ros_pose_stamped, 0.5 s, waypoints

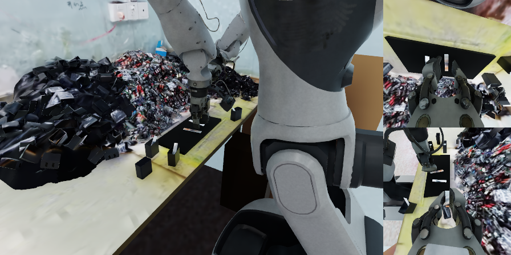R 346 -166 126, 1 90 -44, 100 -1 0, 9. L 266 0 45, -1 0 -100, -20 98 0, 23. Camera -111 654 472, 45 -73 -51, -85 -53 0
right_pose: {position: {x: 0.3458, y: -0.1659, z: 0.1257}, orientation: {x: -0.602, y: -0.599, z: -0.377, w: 0.370}}
right_gripper: {position: 0.0086}
left_pose: {position: {x: 0.2655, y: -0.0004, z: 0.0451}, orientation: {x: 0.099, y: -0.995, z: -0.002, w: 0.003}}
left_gripper: {position: 0.0231}

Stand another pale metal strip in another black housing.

right_pose: {position: {x: 0.3426, y: -0.1687, z: 0.1228}, orientation: {x: -0.608, y: -0.586, z: -0.385, w: 0.372}}
right_gripper: {position: 0.0000}
left_pose: {position: {x: 0.2637, y: -0.0013, z: 0.0447}, orientation: {x: 0.087, y: -0.996, z: -0.003, w: -0.003}}
left_gripper: {position: 0.0244}
